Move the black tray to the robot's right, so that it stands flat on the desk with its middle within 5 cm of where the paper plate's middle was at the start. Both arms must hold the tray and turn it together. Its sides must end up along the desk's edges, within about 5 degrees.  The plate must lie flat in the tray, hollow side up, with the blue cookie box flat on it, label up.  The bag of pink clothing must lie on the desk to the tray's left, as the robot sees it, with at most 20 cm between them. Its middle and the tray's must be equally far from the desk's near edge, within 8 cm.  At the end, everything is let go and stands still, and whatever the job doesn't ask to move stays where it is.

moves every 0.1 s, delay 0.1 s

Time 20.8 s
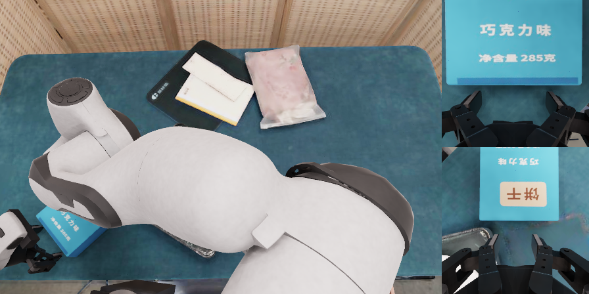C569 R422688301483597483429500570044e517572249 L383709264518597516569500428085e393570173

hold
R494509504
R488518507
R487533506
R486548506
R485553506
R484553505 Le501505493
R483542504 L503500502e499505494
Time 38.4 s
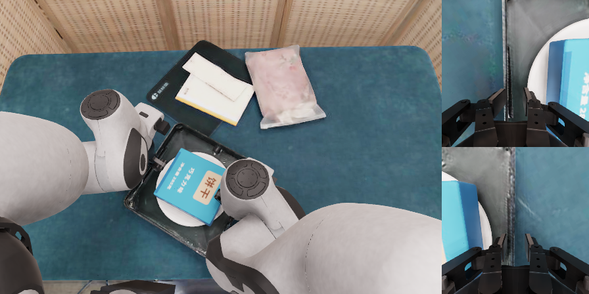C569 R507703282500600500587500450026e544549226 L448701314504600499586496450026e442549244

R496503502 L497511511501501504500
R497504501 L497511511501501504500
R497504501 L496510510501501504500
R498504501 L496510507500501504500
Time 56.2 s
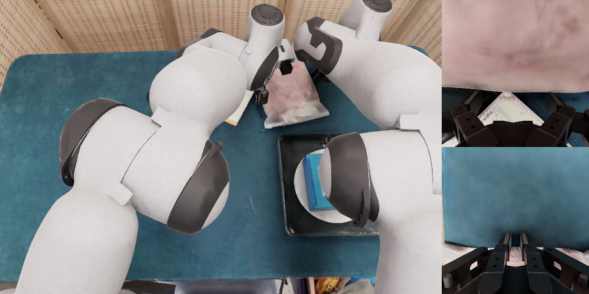C569 R570709390490599512518514403014e557595277 L522711377500600505527505404085e474593280

R495507502 L516509508500498498500
R494507502 L515509507500498497500
R494506501 L514509507500498497500
R494504500 L514509507500498497500
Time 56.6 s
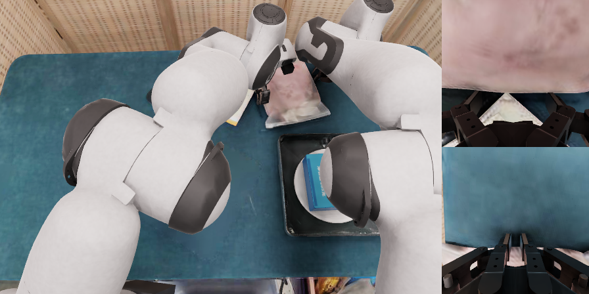C569 R571709390489599512518514403014e557595277 L522711377500600504527504404085e474594281

R494501500 L514507508500498497500
R494498499 L514505508500498497500
R495497498 L514502508500498497500
R495495498 L514501508501498497500
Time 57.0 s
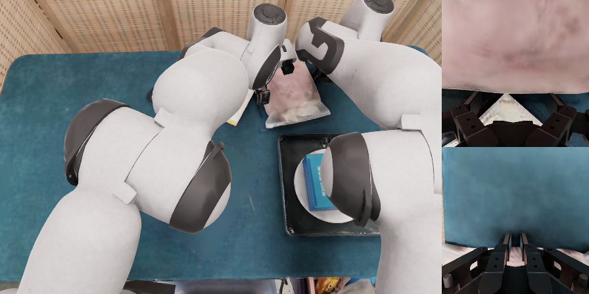C569 R571709390489599512519514403014e558595277 L522712377499600504527504404085e474594281

R495492498 L514497508501498497500
R495488498 L514494508501499497500
R495481498 L514487508501499497500
R495474498 L514480507501499497500
R495466497 L514472507501499497500
R495459495 L514465506501499497500
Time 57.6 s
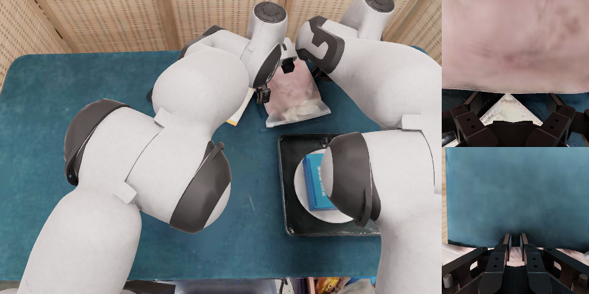C569 R571708391489599513519515403014e558595277 L522711378499600504527504404085e474594281

R495464493 L513469504500499497500
R495471490 L513475502
R495479489 L513483501
R495486488497500500500 L513490501
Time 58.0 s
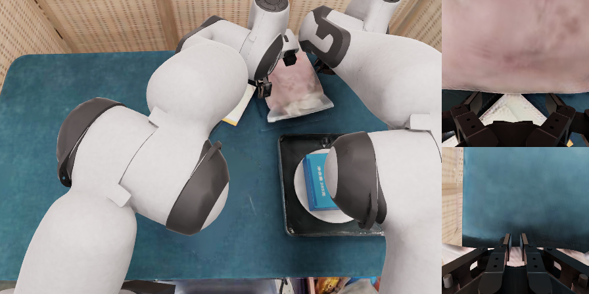C569 R571701392488598515519517403014e558592276 L523705379500600504528504404085e473592280

R495488488497500500500 L513492500
R495488488497500500500 L513492501
R495488488497500500500 L513492501
R495489488497500500500 L513492501
R495489488497500500500 L513492501
R495489489497500500500 L513493501
R495489489 L512492501
R494489489 L512492502501500497500
R494489489 L512492502501500497500
R494489489 L512492502501500497500
R494489489 L512492502501500497500
R494489489 L512492502501500497500
R494489489 L512492502501500497500
R488483485 L506486498501500497500
R482477482 L500480495501500497500
R468472474497501500500 L486475487501501497500
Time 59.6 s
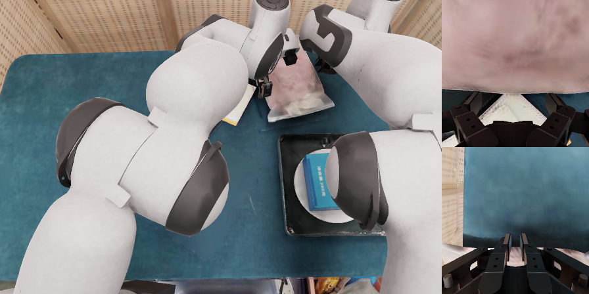C569 R571700392488598515518517403014e557591275 L523704378499600504528504404085e473591279

R455470466497502500500 L472472481501502497500
R439475456497504499500 L456476474501504497500
R429481449497507499500 L446481469502507496500
R425487440497508498500 L441487462502508496500
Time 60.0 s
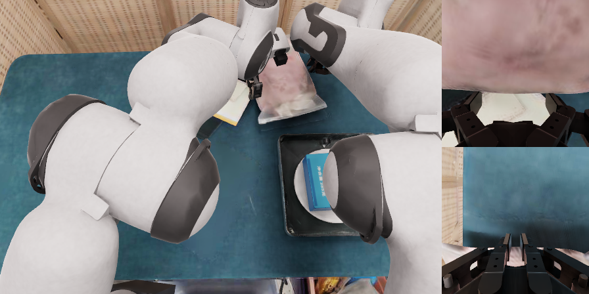C569 R561695387487598514518517403014e554584272 L513699374498600503528503404085e469583276

R425490435497508498500 L442490457502509495500
R433491427498508498500 L450490448502509496500
R441490421498508498500 L458489443503509496500
R450488414499508498500 L468488435503508496500
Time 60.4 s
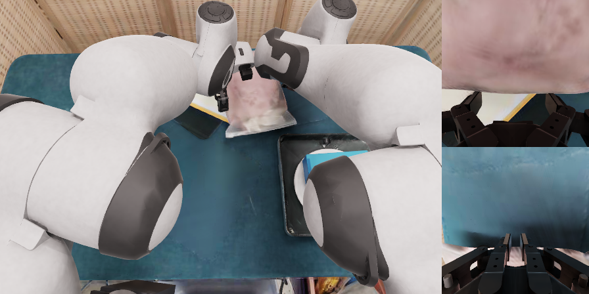C569 R540695373488598514512515402014e545574263 L491700363498600502522502402085e460570270

R456487409499508499500 L475486429503508495500
R462487405500507499500 L481486425503508496500
R465487404500507499500 L484485423503508496500
R468487403500506499500 L488485422504508496500
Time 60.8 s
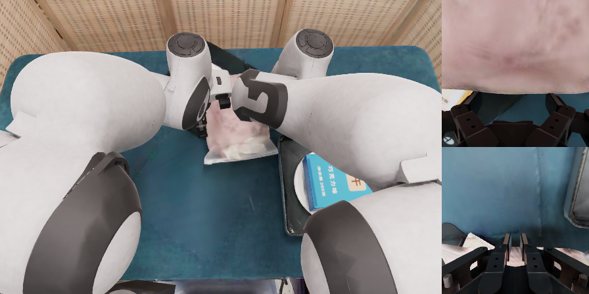C569 R529696351489599513506514401014e541563252 L479700343499600501517501401085e454560261

R470487403500506499500 L491484421504507496500
R473487404501506500500 L493484422504507496500
R474487406501506500500 L495484423504507496500
R476489415502505500500 L497486431505507496500
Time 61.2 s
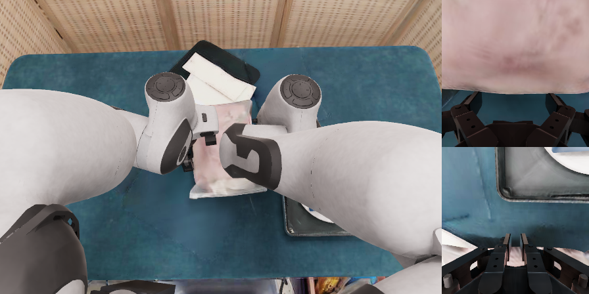C569 R522696325491599513501513401014e542555238 L472700320500600500512500401085e447552249

R477492423502505500500 L499489439505507497500
R480500439502504501500 L502497453505506497500
R483509453502503501500 L504505465505505497500
R488517470502502501500 L508514479505504497500
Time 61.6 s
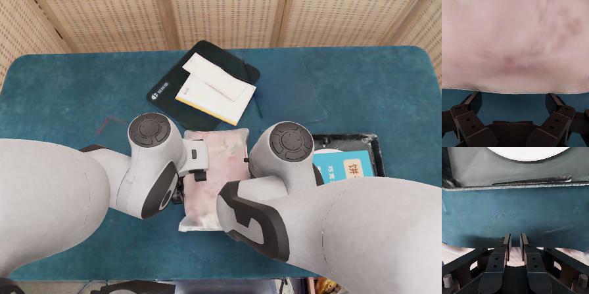C569 R518697304492599513497512401014e544550228 L468701301501600500508500400085e443548239

R491523481502502501500 L510521489504503498500
R492524492 L511522498503502498500
R493524499 L512524504503502498500
R493521504 L512521508502502499500
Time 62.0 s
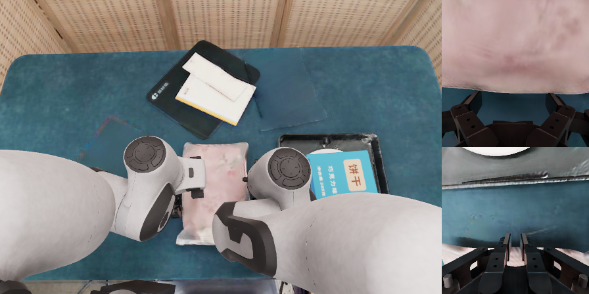C569 R517702297492599513496513401014e542550229 L467706295502600502507502400085e444548240

R492517505 L511518510
R491510508 L510512511
R491505509 L510507513
R495501510 L505504512502501498500
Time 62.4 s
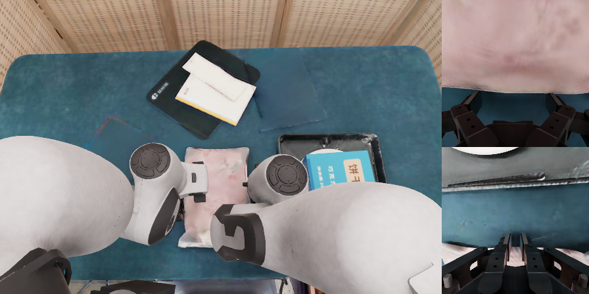C569 R518707296493599513495512401014e540553234 L467710294501600502506502400085e448550245

R499499509 L500502512502501498500
R503499509 L496502511502501498500
R507499508 L492502510
R507499508 L494502508
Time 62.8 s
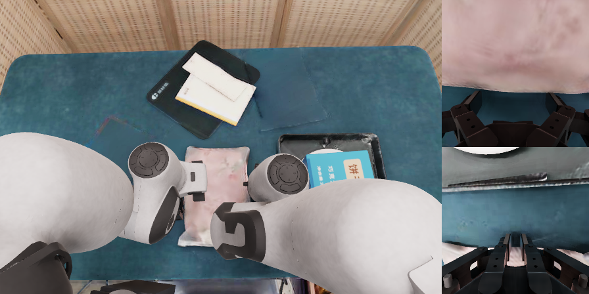C569 R518708296492599513496512401014e541553235 L467710295502600503506502400085e447551246

R507499508 L495503506
R507499508 L496503505
R506499508 L497503504
R506499508 L497503504
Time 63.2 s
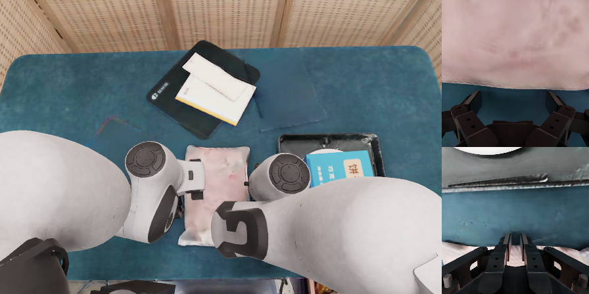C569 R518708296491599512496512401014e541553235 L466710296503600503507503400085e447551246

R506499508 L496503504
R506500507 L497504503
R505501505 L497504503
R502501503 L499504502
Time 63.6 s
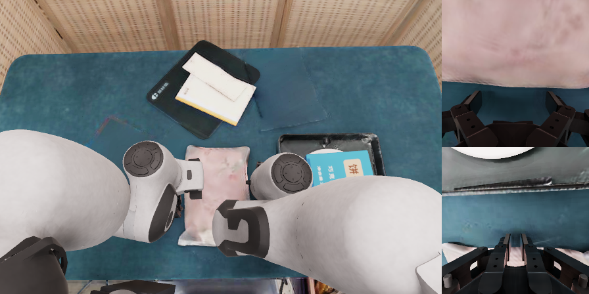C569 R519707297492599514496514401014e542553235 L466710296503600504506504400085e446551247

R500502501 L500504501
R499502500 L501503500
R499502500
R499502500
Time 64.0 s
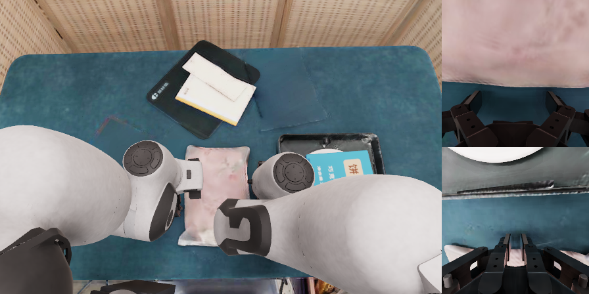C569 R520707298492599515495514401014e542553236 L465711297503600504505503400085e447551248

hold
hold
hold
hold
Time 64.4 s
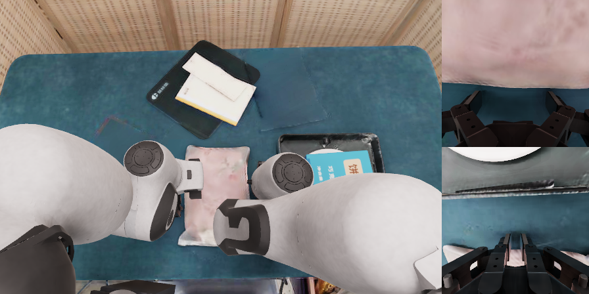C569 R520708298492599514496514401014e542553236 L466711297503600503505503400085e447551248

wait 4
R501488500 L499486500
R502476500 L498475500
R504457499 L496456500
R503440496 L496440499
R504422492499501502533 L497423500
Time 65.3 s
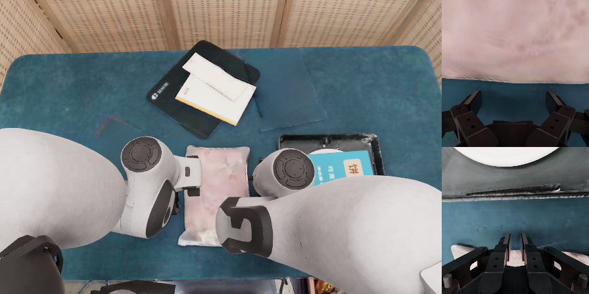C569 R521704301493599515497515401014e543552232 L465708298503600503504503400085e444550243

R507412487499501502533 L496412501
R511410482499501502540 L495410502
R515412480499501501540 L492412503
R517429481500501500540 L490428503
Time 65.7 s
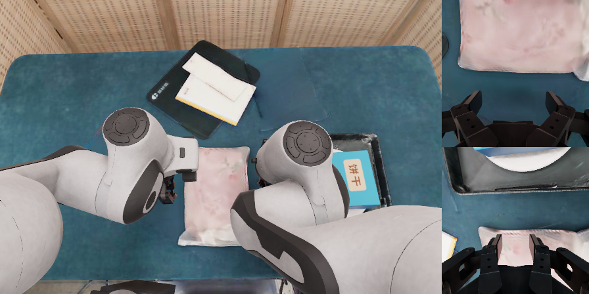C569 R521682303491599515497514401043e555545214 L465686301505600503504503400085e433545222

R517445482500502499536 L488444502501498502500
R514468484500502498524 L488468499501498503500
R511486485499502497513 L488485497500498504500
R510497487499502497500 L489496495499498504500
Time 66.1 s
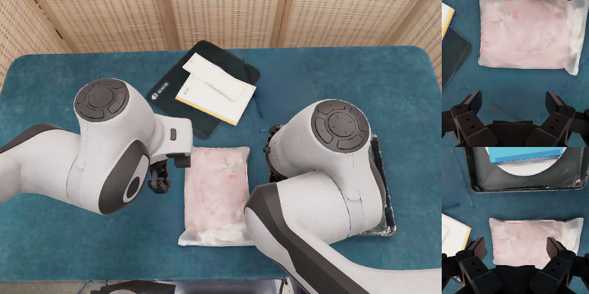C569 R523665301488598516496515401084e564545198 L465669304506600505503505400085e426545207

R509501487499502496500 L489499494499498504500
R509501488499502496500 L489499495499497504500
R509500489499502496500 L490499495499497504500
R508499490499501497500 L491499496499498503500
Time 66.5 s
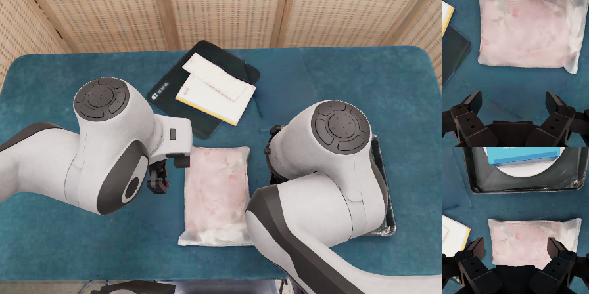C569 R523665300490598515496515401085e565545196 L464669303505600504504504400085e426545206

R506497493 L494498497
R504496495 L497497499
R502496497 L499497499
R501498499 L500497499
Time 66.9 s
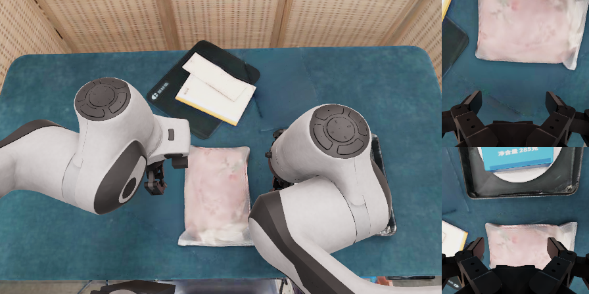C569 R525665298492599514496514401085e566545195 L462669302503600503505503400085e425545206

L501498499
hold
R500502501
R499502502 L501502499
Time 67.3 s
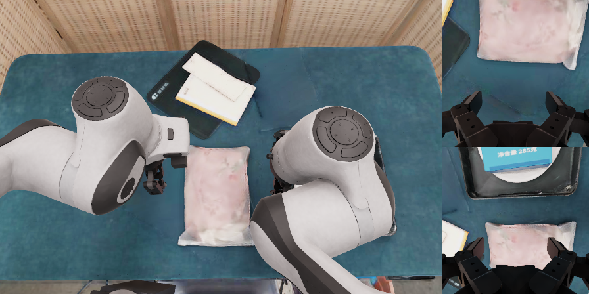C569 R525665298492599515496514401085e566545193 L462668302503600504505504400085e425546205

R499502502 L501502499
R499502502 L501502499
R499502502 L501502499
R499502502
R499502502
R499502502
R499501502
R499501502
R499501502
R499501502
R499501502
R499500502
